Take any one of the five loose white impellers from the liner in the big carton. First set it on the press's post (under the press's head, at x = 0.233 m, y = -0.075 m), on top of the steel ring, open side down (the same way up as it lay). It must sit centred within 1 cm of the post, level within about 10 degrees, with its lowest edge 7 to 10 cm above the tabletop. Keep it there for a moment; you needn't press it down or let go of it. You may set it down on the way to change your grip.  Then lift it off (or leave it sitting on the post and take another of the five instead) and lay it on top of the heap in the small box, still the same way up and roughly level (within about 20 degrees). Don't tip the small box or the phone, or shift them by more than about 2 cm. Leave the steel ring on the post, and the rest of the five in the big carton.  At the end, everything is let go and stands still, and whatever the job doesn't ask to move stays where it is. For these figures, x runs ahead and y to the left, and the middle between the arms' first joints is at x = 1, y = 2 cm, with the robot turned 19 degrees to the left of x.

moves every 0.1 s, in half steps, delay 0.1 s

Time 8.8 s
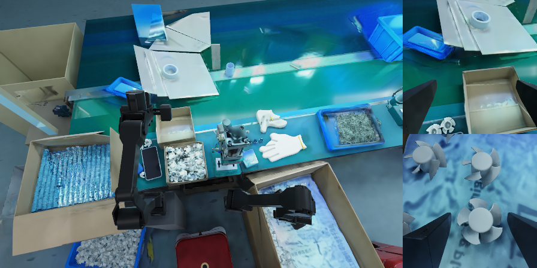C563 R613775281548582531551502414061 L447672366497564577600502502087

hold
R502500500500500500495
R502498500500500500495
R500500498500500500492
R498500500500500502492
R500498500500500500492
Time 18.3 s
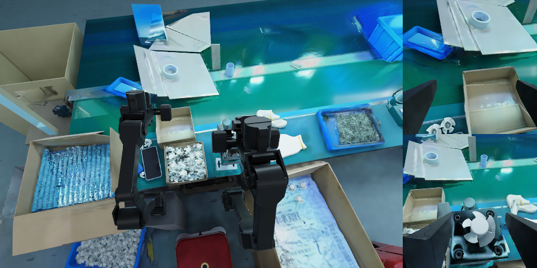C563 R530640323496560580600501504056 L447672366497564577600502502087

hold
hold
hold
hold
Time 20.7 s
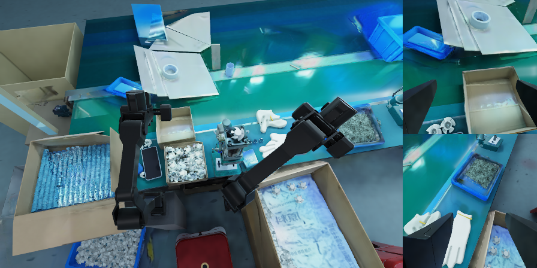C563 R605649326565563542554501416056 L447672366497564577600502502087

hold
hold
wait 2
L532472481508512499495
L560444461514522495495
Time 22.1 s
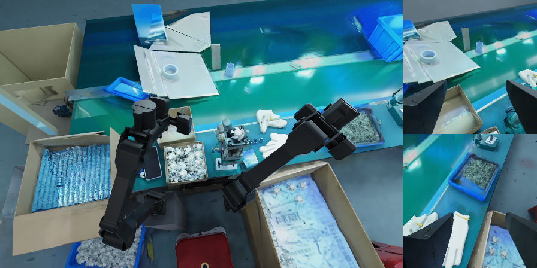C563 R606649325565564541553501415056 L478644347535541584593498462063

L543456470512516497500
L513486491504504498500
hold
hold
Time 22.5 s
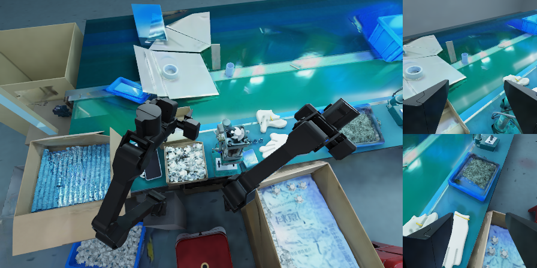C563 R606649325565564541553501415056 L485636342544534583589500454060

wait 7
L508502499500504500500
L537506495500512500500
L571510488502522500500
L602514477504530498500
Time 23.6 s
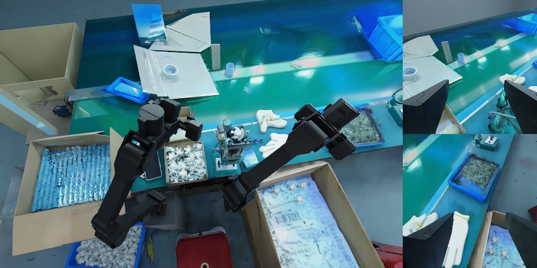C563 R606649325565564541553501415056 L490637341548534581586500449060

L620518462504532498500
L627520445504536496500
L620518434502536496500
L605518429502532496500
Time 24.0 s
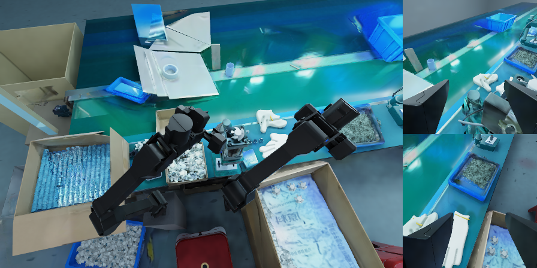C563 R606649325565564541553501415056 L514641332566531568572501430060

L580514437502524498500
L548508458502514498500
L519502484502506498500
L502500496
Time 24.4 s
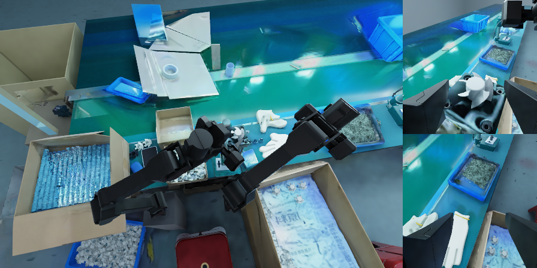C563 R606649325565564541553501415056 L528644321576530557560501420060

hold
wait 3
L502500502
L504504504
L506506505
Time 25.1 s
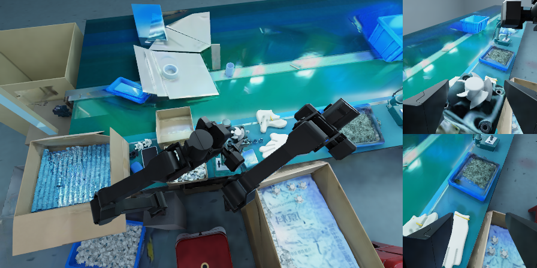C563 R606649325565564541553501415056 L528644321576529558560500420060

L508508505
L508506505
L506508505
L506508505
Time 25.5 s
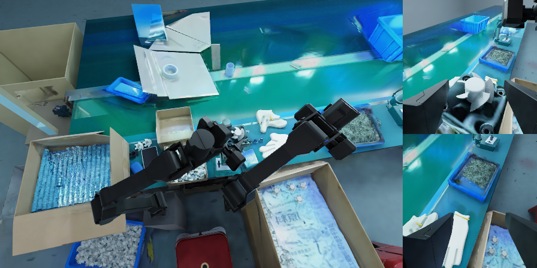C563 R606649325565564541553501415056 L529645322576529558560500420060

L506508505
L506508505
L507508507
L505506506
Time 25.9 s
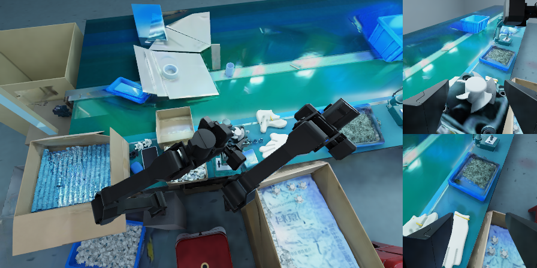C563 R606649325565564541553501415056 L530647323576529558560500420060

L506508505
L506508505
L506508505
L506508505
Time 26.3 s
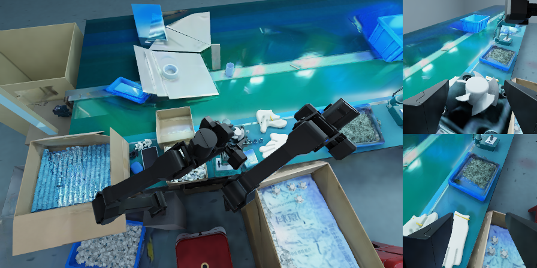C563 R606649325565564541553501415056 L531648324576529558560500420060

L506508503
L502508502
L502508500
L500510500
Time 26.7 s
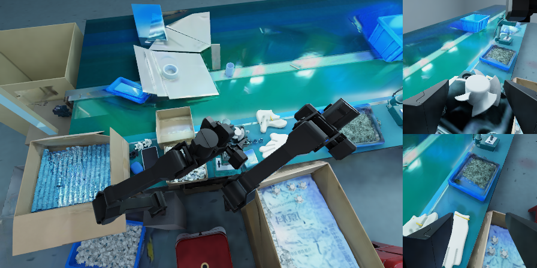C563 R606649325565564541553501415056 L532650324577529558560500420060

L500510500
L502510500
L500500500
L500500500500500500500
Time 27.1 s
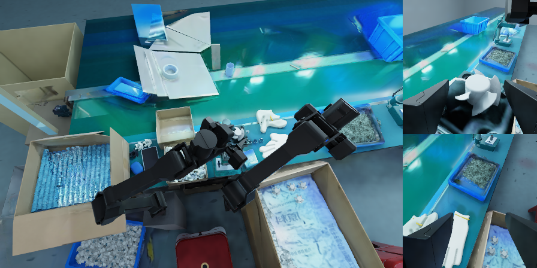C563 R606649325565564541553501415056 L532650324577528558560500420060

hold
hold
hold
hold
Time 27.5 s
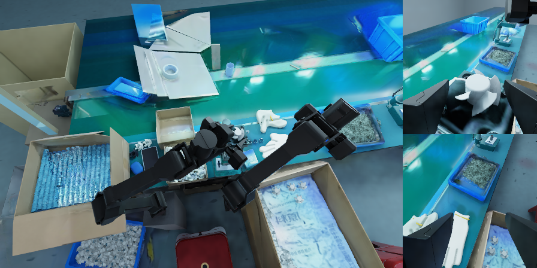C563 R606649325565564541553501415056 L532650324577528558560500420060

L500500500
L500498500
L502498500500500500495
L500500500500500500495
L500500500500500500492
L500500500500500500492
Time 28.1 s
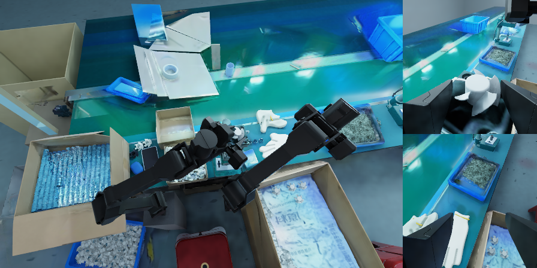C563 R606649325565564541553501415056 L532650324577528558560500420052

L500500500500500500495
L500500500500500500492
L500500500500500500492
L500500500500500500492
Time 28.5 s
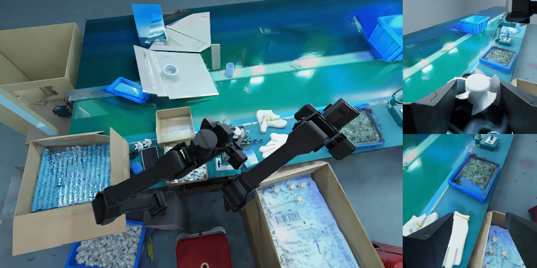C563 R606649325565564541553501415056 L532650324577528558560500420042

L500500500500500500492
L500500500500500500495
L500498500500500500495
L498478498500500500506
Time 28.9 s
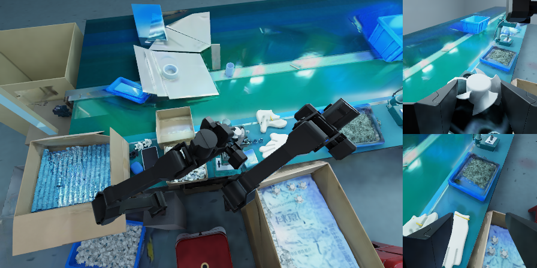C563 R606649325565564541553501415056 L532650325577528558560500420040

L496456496
L466438475
L438432454
L425432443
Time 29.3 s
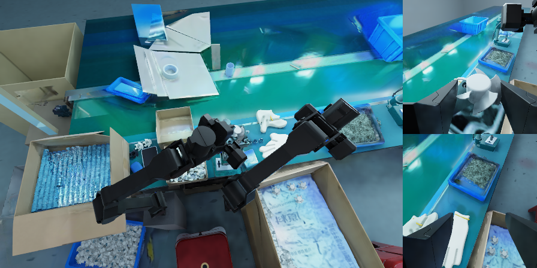C563 R606649325565564541553501415056 L526640320577529557559501420040

L422432445
L453458468
L483484490
hold
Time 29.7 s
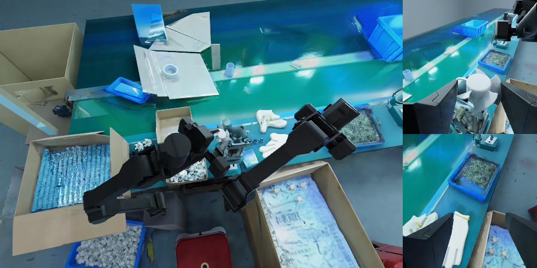C563 R606649325565564541553501415056 L516631313577528558560501420040

hold
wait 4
L494504499
L482520498500500502500
L466544497497498506500
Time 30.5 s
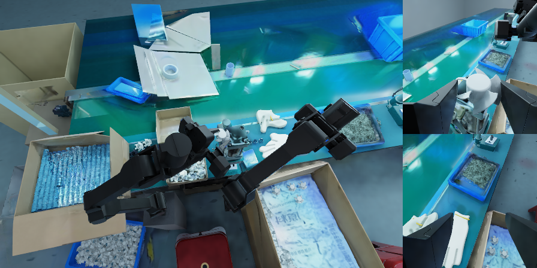C563 R606649325565564541553501415056 L516631313577528558560501420040

L452568494495498510500
L440586493495496512500
L433606488493496513500
L433624484491498515500
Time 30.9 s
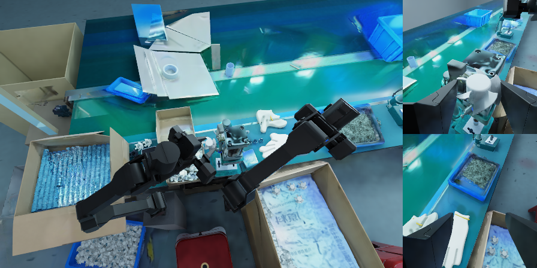C563 R606649325565564541553501415056 L504648311573536558562502421040

L433636482489498515500
L439644481489496515500
L445648481489496513500
L455644484489496511500
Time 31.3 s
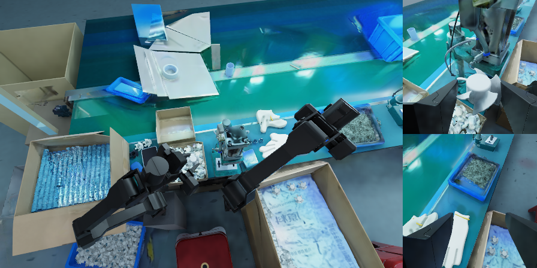C563 R606649325565564541553501415056 L492672308568546557563502423040

L465638487489496511500
L475622486489498509500
L481602492491496507500
L488578495494498505500
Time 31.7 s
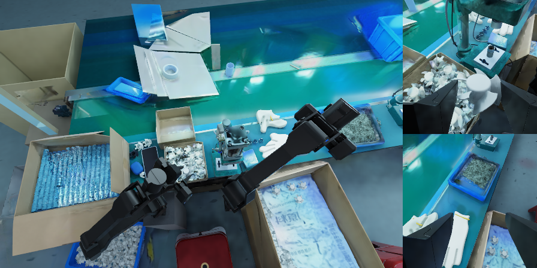C563 R606649325565564541553501415056 L485698305564553555565500424040

L494546497
L496518500
L500506498
L500502500
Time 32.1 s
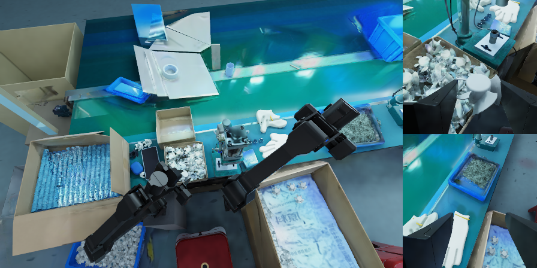C563 R606649325565564541553501415056 L484706304563555554565500424040

hold
hold
hold
hold
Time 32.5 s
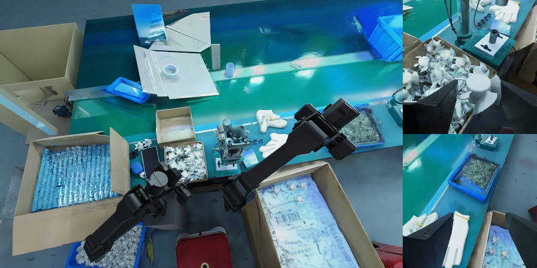C563 R606649325565564541553501415056 L484706304563555555566500425040

hold
L502500500
L508498505
L515496509498502498500
L525494514500502496500
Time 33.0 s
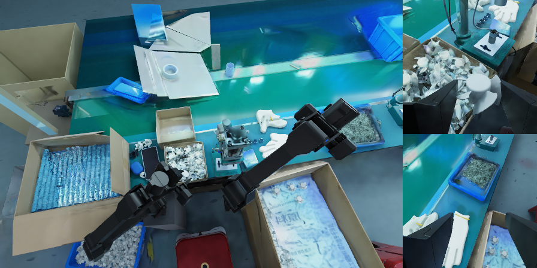C563 R606649325565564541553501415056 L485706305563555555566500424040

L533494517503506494500
L538494519503506494500
L542492524503506492500
L550496522503510492500
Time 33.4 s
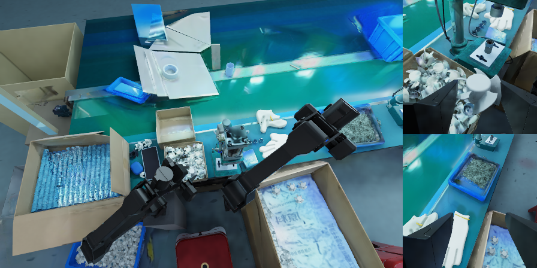C563 R606649325565564541553501415056 L491704308567552552562498422040

L550498528503506492500
L552498527505508490500
L552500527505510490500
L552504527505510490500
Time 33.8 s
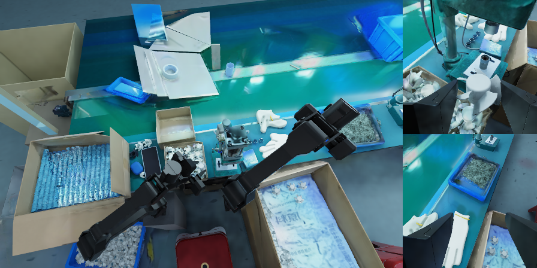C563 R606649325565564541553501415056 L501704313573547550558496419040

L550506524505512490500
L548510522507512491500
L544516520507510493500
L541514518507510491500
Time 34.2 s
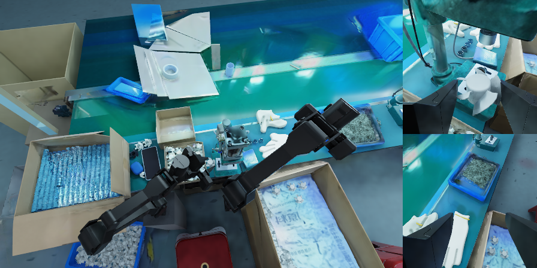C563 R606649325565564541553501415056 L511707318579541545551495414040

L535514515505510490500
L531516511505510490500
L528516506507510493500
L524516506507510493500
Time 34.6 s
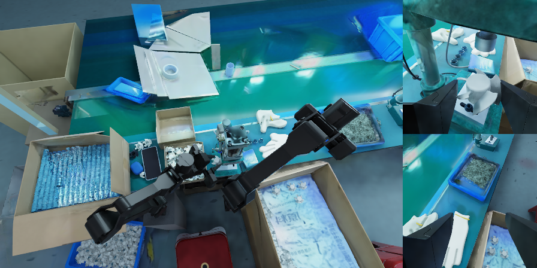C563 R606649325565564541553501415056 L518710321584535541545495411040

L520514504507510493500
L516514501505508494500
L512514499504506496500
L510512499504506496500
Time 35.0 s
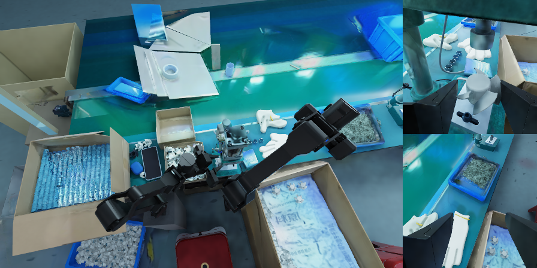C563 R606649325565564541553501415056 L522712322588529537540497408040

L508508497504506496500
L504504496
L502502498
hold
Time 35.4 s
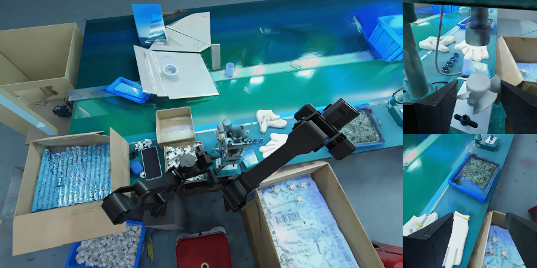C563 R606649325565564541553501415056 L523714321590526535537498407040

hold
hold
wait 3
L504500502500500498500
L506502505
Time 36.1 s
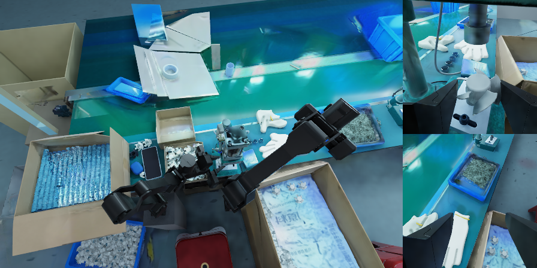C563 R606649325565564541553501415056 L523714321590527535537498407040

L508504505
L508502505500502498500
L508502505
L508504505
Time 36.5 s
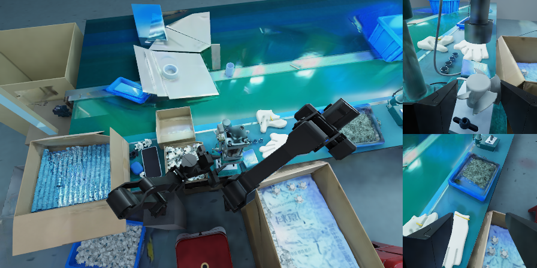C563 R606649325565564541553501415056 L525715322590526535536498407040

L510504505
L508504505500502498500
L508500505
L508500505
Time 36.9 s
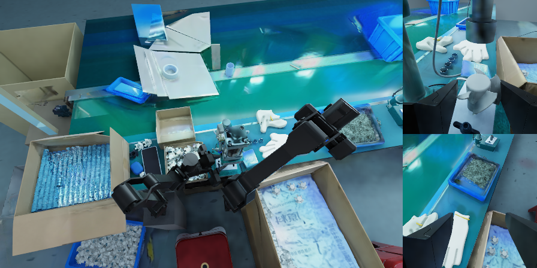C563 R606649325565564541553501415056 L526715323591525534536498407040

L508502505
L508504503
L510502503
L508504503
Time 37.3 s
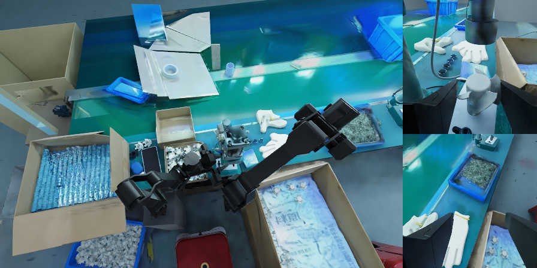C563 R606649325565564541553501415056 L528716323591524533535498406040

L508504503
L508504505
L506504503
L504506502
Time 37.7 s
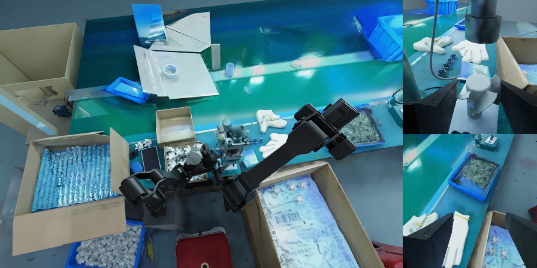C563 R606649325565564541553501415056 L529717324591524533535498406040

L504506502
L502510500
L500510500
L500508500
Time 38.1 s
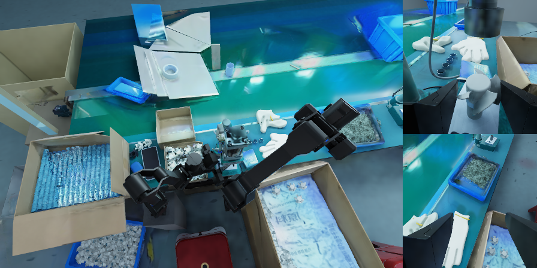C563 R606649325565564541553501415056 L530719324591524533535498406040

L500508500
L500508502
L500508500
L500510498
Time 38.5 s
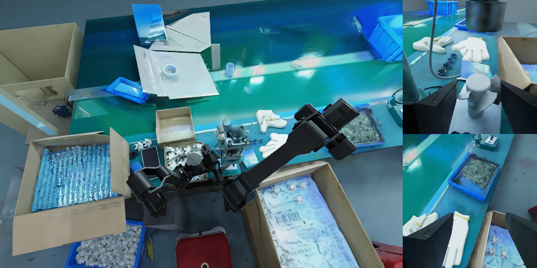C563 R606649325565564541553501415056 L530719325591523534535499406040

L500500500
L500500500500500500500
hold
L498504498
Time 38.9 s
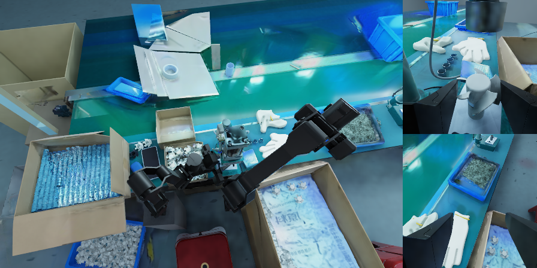C563 R606649325565564541553501415056 L530719325591523534535499406040

L498504500
L500506500
L500504500
hold
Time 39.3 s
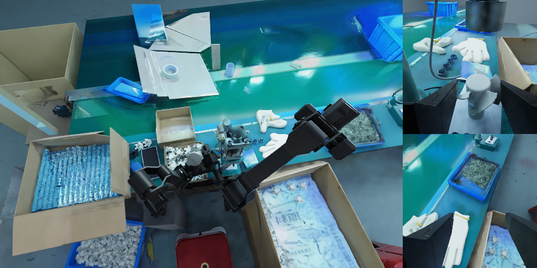C563 R606649325565564541553501415056 L530719325591523534535499406040

hold
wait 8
L498492498
L496482498
L473468490
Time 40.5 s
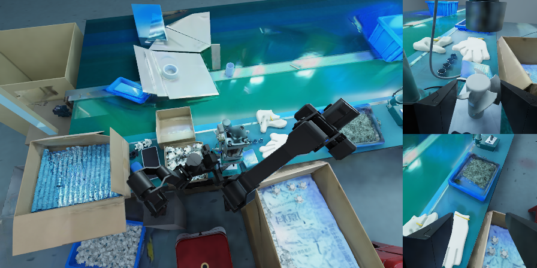C563 R606649325565564541553501415056 L530719324591524534535498406040

L451452482
L465468487
L488488495
L502494500
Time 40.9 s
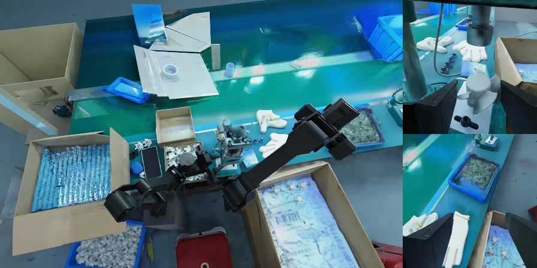C563 R606649325565564541553501415056 L523713322591524533535497406040

L500494502
L500494500
L502496500
L502496500
hold
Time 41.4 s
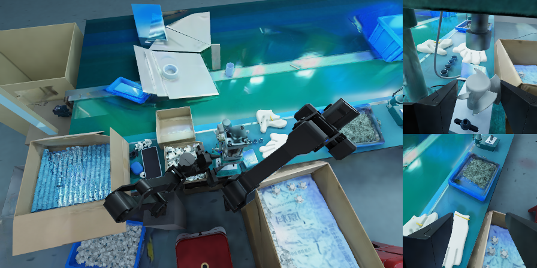C563 R606649325565564541553501415056 L524713322591524533535498406040

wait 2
L498498502
L492500505498496502500
L483500509496490504500
L477498510495486506500
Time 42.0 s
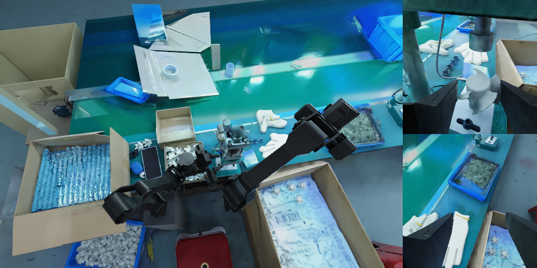C563 R606649325565564541553501415056 L523712323591524535536498407040

L467498513495482508500
L459500514493478507500
L453502514491476507500
L447506511491476509500
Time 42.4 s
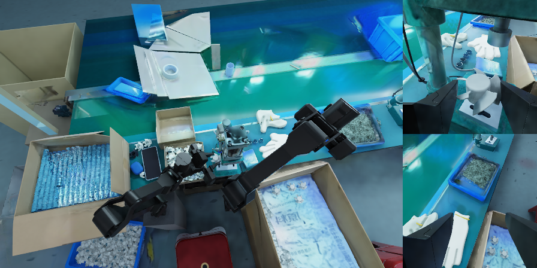C563 R606649325565564541553501415056 L514712326583531547550496414040

L441508509489474511500
L435512504489472511500
L434514500491472511500
L434514498493472511500
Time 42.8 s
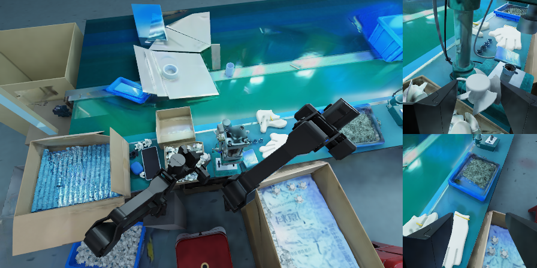C563 R606649325565564541553501415056 L504713327572539558564496423040

L436516494491474511500
L438518493491476509500
L443518491493478509500
L451516490495480508500
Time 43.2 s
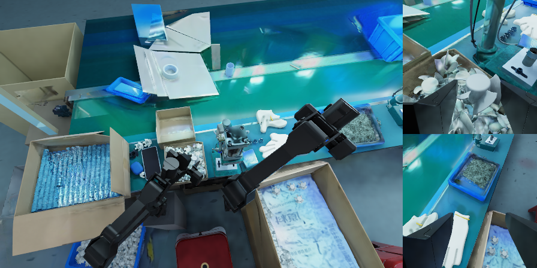C563 R606649325565564541553501415056 L491716326558547566576498435040

L459514490495484506500
L470512493495488506500
L484508495498494504500
L494502497
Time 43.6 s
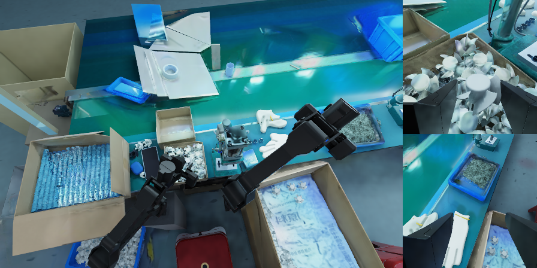C563 R606649325565564541553501415056 L484718324549552571583500443040

hold
hold
hold
hold
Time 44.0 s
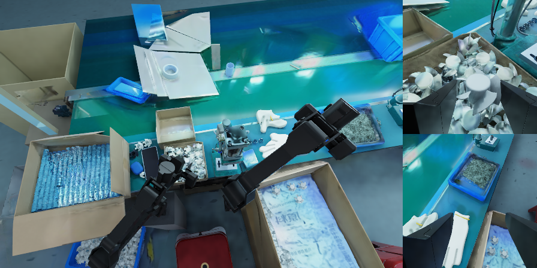C563 R606649325565564541553501415056 L483719324548551571583500444040

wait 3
L500502502
L498506502498500500500
L496508504498498500500
L496510502
L500510502
L500510502
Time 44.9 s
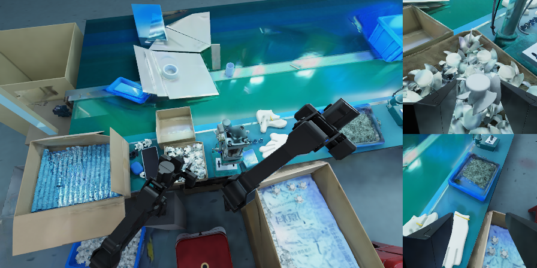C563 R606649325565564541553501415056 L483720324548552571583499445040

L500508500
L500508500
L500508500
L500508500
